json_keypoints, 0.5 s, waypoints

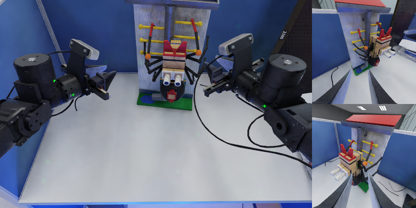R 434 -164 354, 88 46 -14, 48 -87 11, 35. L 435 112 328, 74 -64 -21, -66 -75 1, 36. Camera -2 2 703, 65 -3 -76, -3 -100 1
{"right": {"points": [328.5, -219.6, 370.6, 420.5, -140.1, 350.6, 446.8, -188.4, 356.5]}, "left": {"points": [346.7, 189.3, 353.8, 416.5, 91.0, 328.3, 453.4, 133.2, 328.0]}}

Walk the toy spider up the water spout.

{"right": {"points": [295.0, -221.1, 384.2, 390.6, -147.0, 360.7, 413.9, -197.9, 361.6]}, "left": {"points": [346.7, 189.2, 354.0, 416.4, 90.8, 328.5, 453.4, 133.2, 328.3]}}
